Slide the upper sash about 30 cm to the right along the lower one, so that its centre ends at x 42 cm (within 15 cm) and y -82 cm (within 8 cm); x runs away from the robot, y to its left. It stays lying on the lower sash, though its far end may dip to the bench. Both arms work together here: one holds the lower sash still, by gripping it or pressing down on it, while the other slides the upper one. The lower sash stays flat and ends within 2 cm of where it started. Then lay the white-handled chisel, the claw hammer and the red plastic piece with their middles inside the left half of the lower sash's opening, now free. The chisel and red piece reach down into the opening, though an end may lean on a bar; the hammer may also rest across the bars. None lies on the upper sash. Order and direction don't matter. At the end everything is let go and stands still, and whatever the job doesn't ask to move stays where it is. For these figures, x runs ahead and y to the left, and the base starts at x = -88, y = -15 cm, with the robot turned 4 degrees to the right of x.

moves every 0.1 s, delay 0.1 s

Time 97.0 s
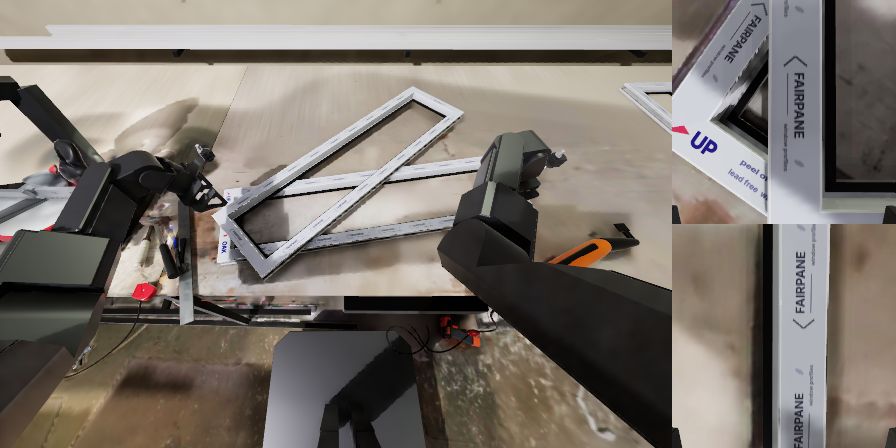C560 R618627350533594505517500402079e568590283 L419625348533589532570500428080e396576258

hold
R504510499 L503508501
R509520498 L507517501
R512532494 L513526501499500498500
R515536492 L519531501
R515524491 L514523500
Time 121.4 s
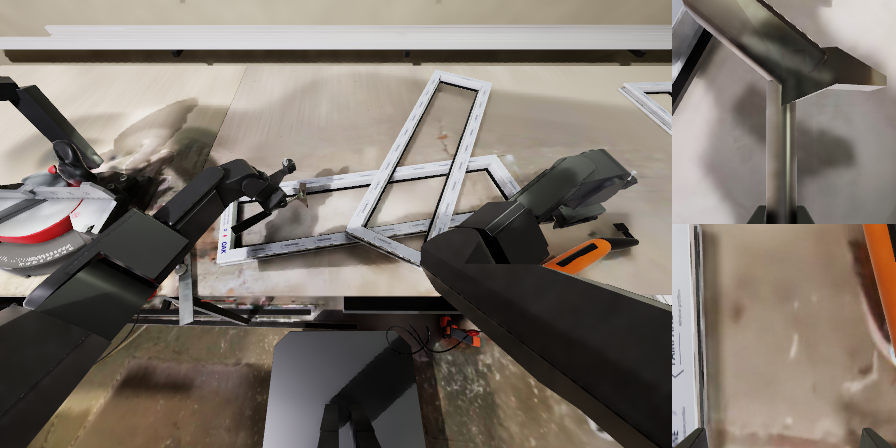C560 R632618327533594506517500401059e557594278 L464637350531593522561498421011e410578275

L529492516502511499490
L532491516502512499490
L534492516503514499490
L530491516502511499490e524494523
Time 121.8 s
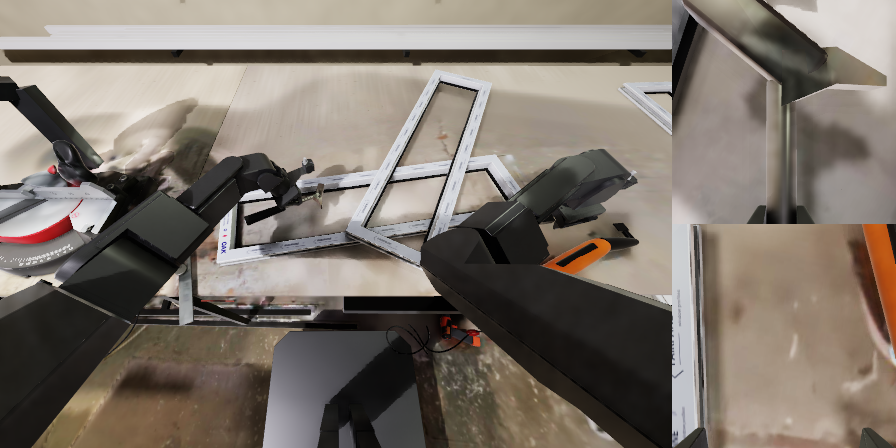C560 R632618327533594506517500401059e557594278 L476639353534593516545499411011e417576283

L531498514502512498490
L530506514502514498490
L521504514501510500490
L510508511500506500490
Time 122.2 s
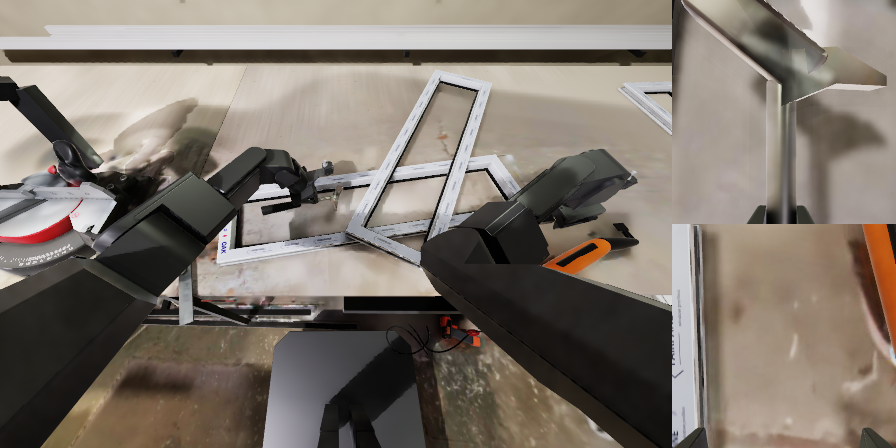C560 R632618327533594506517500401059e557594278 L486641355537592510529499404011e425573291

L503512508501507499490
L501512507500506500490
L501509506500504500490
L503502507501503500490
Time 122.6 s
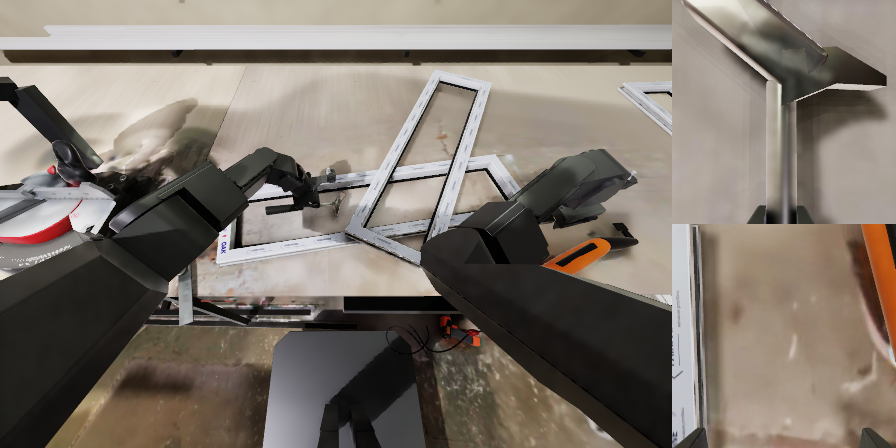C560 R632618327533594506517500401059e557594278 L486649355538592506520498402011e431570297

L506498508
L507498509
L506501506
L505502505
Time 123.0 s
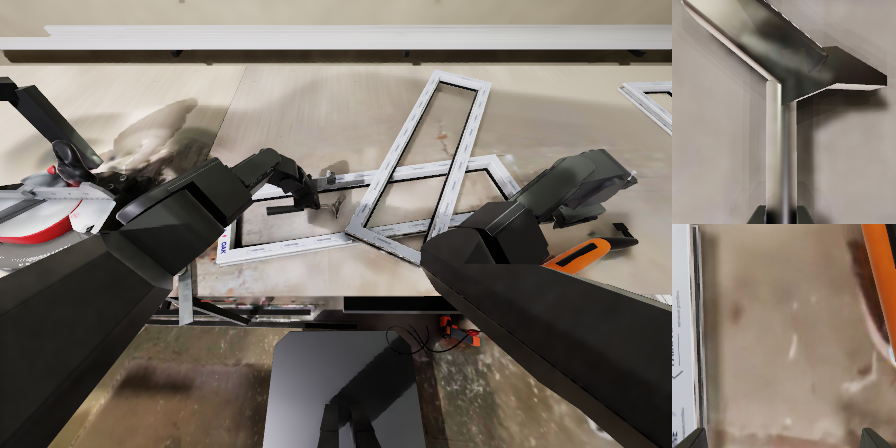C560 R632618327533594506517500401059e557594278 L487651356539592506518499402012e434568299

L503501504
L502503503
L502505502
L502504502
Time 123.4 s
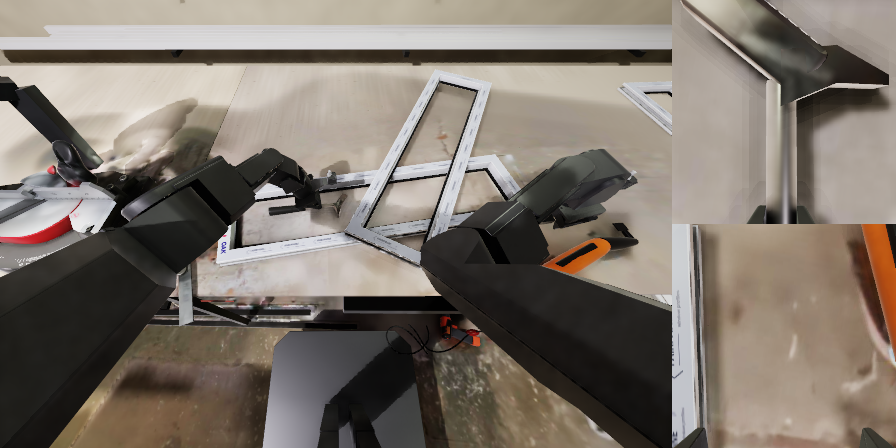C560 R632618327533594506517500401059e557594278 L487652357540591506517499402012e436568300

L502503501
L502502501
L502501501
hold
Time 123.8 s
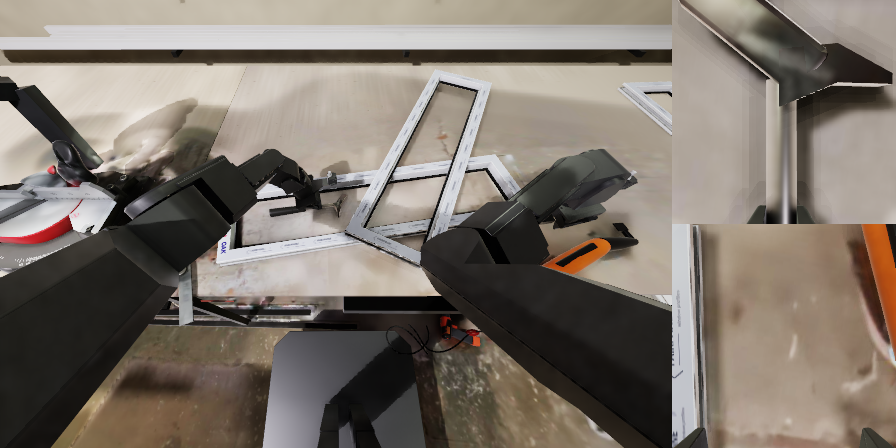C560 R632618327533594506517500401059e557594278 L487652357540591506518499402011e437567300

hold
hold
L501500500501500500523
L501499500501500500523
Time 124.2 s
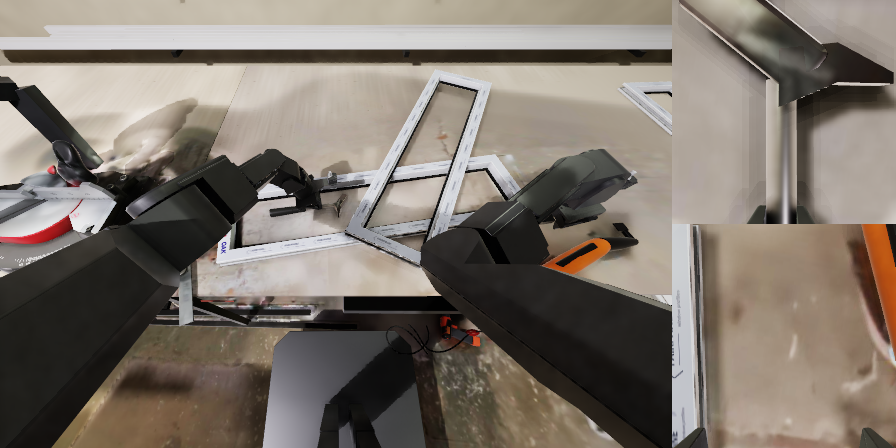C560 R632618327533594506517500401059e557594278 L487653357539592507518500402013e437567300

L501500499500500499519
hold
hold
hold
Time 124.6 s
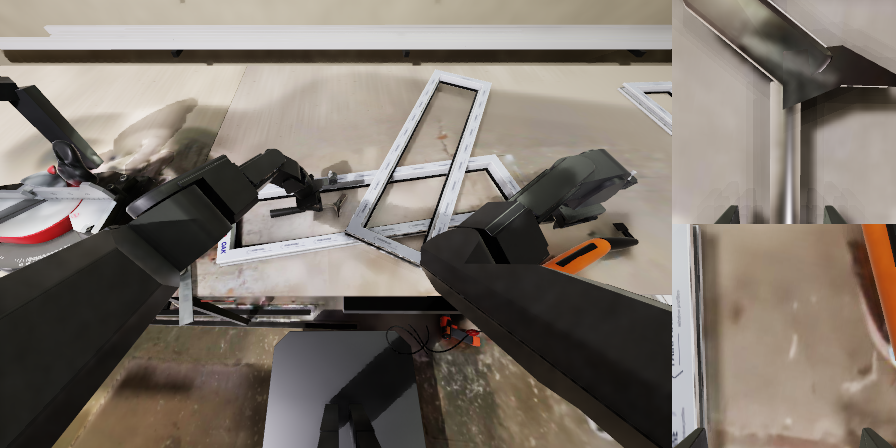C560 R632618327533594506517500401059e557594278 L487653358539592507518500402033e437567300

hold
L497493499
L495485499
L496471499
L488465499
L473466493501494498500
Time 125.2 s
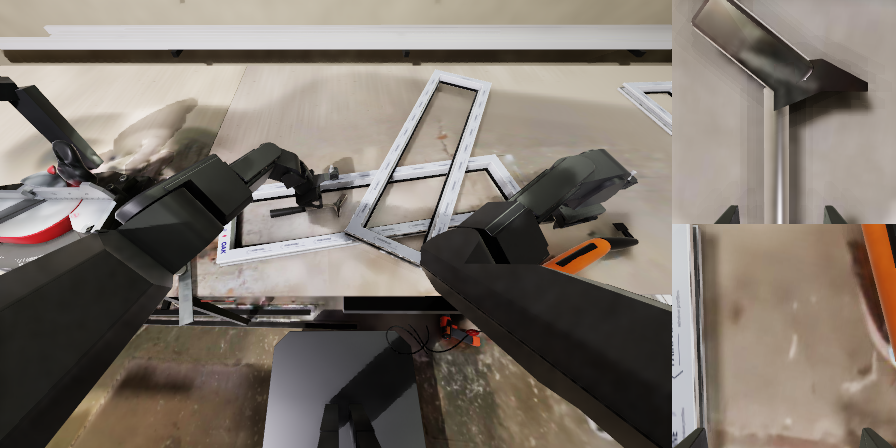C560 R632618327533594506517500401059e557594278 L486643357537593506518499402033e429569296

L462469488502489498500
L456484483502488499500
L461493483501488499500
L468494485501488499500
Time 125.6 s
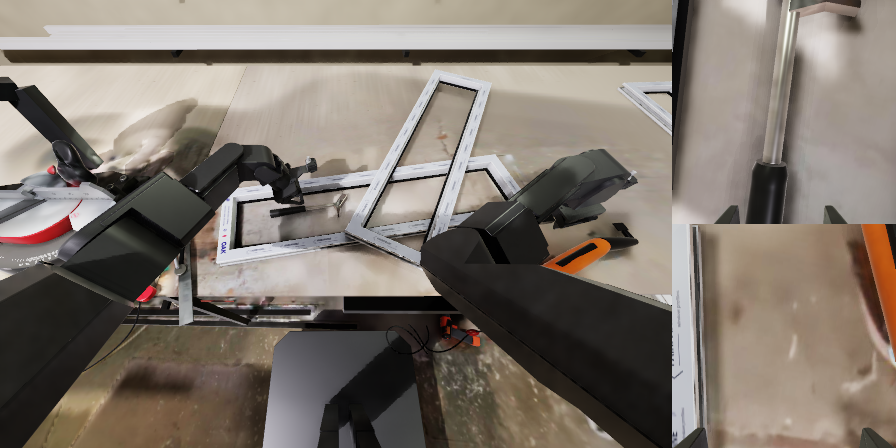C560 R632618327533594506517500401059e557594278 L471636351536592513535499406033e414573285

L479494489501493499500
L475495489501492499500
L469495489501489499500
L461497484500488499500
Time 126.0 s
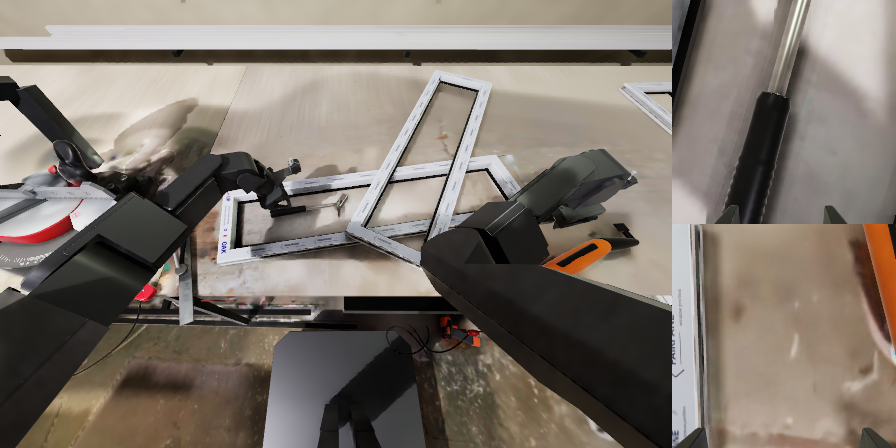C560 R632618326533594506517500401059e557594278 L462634348536592519546500411033e406575275

L470499487500491500500
L473496489500491500500e485503475
L471494488501489499500
L463495485501487499500
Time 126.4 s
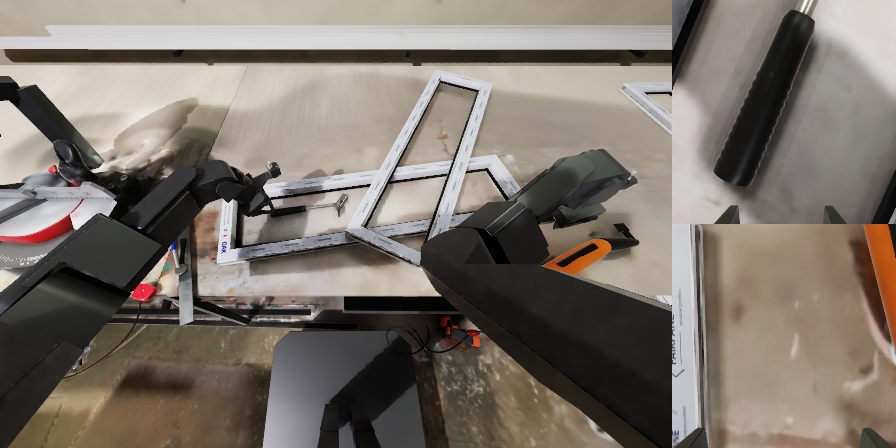C560 R632618326533594506517500401059e557594278 L451633343533591524559500419033e399575265

L469498487500492501500
L473496489500492500500
L471494489500489499500
L461496484500488500500
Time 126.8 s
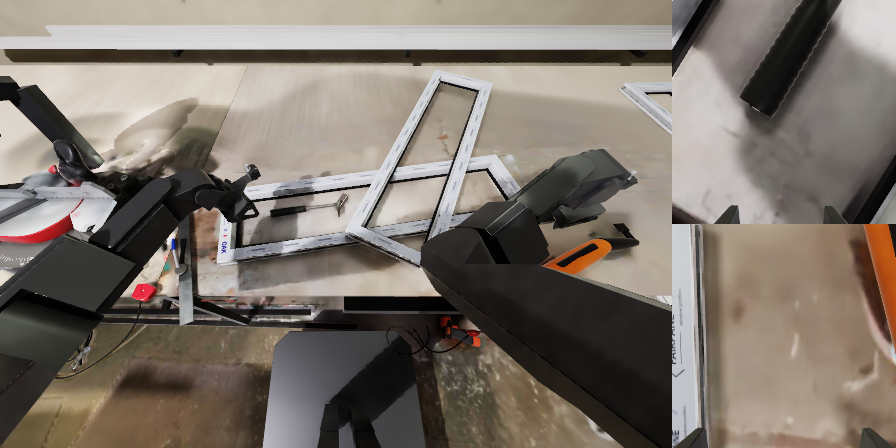C560 R632618326533594506517500401059e557594278 L440632339530591528570500428033e393575256

L468498487500491501500
L472496488500491501500
L471494488501489499500
L462495484500488500500
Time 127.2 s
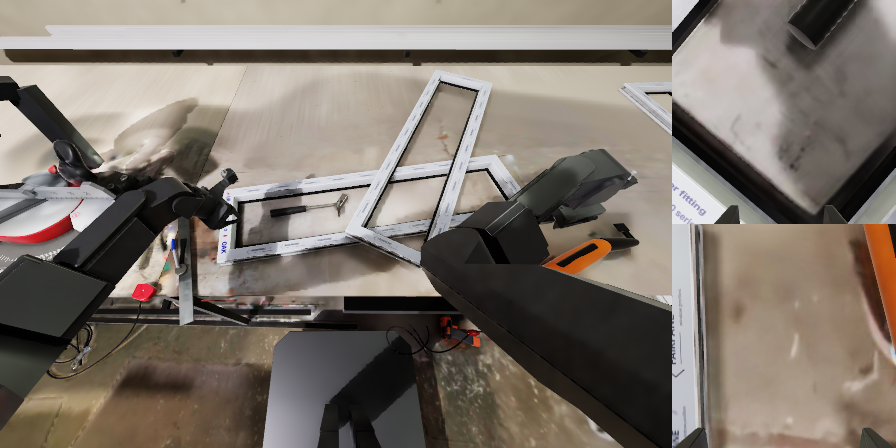C560 R632618327533594506517500401059e557594278 L430632334525592531578500438033e389573249

L469497488499491501500
L473495490500491500500
L471494489501489499500
L461496483500488501500
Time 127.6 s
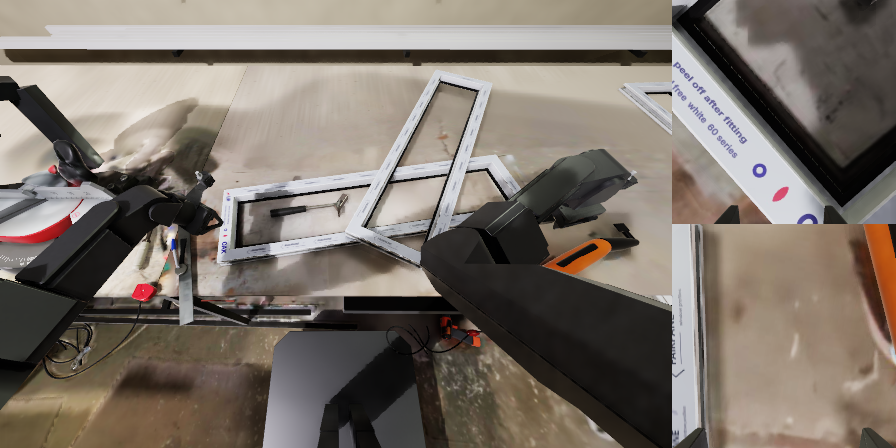C560 R632618326533594506517500401059e557594278 L417630329520591535587499451033e384570240

L470497487500491501500
L473495489500492501500
L470494489500490499500
L461494485500487501500e492490477
